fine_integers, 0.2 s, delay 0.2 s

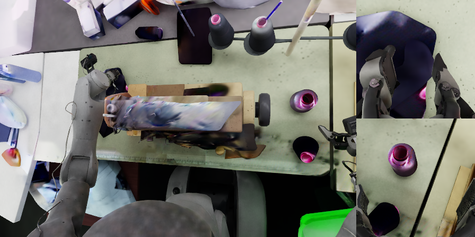R 350 -452 195, 76 30 -58, 36 -93 0, 121. L 550 408 46, 36 25 -90, 54 -84 -1, 45. Camera 305 -196 947, 5 30 -95, 2 -95 -30
34967,-45166,19544,-26043,-4838,-13435,12060,54952,40844,4558,-28090,-8262,-6476,4538

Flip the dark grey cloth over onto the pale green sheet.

34967,-45166,19544,-26043,-4838,-13435,12060,54839,40803,4224,-28088,-8270,-6458,4512
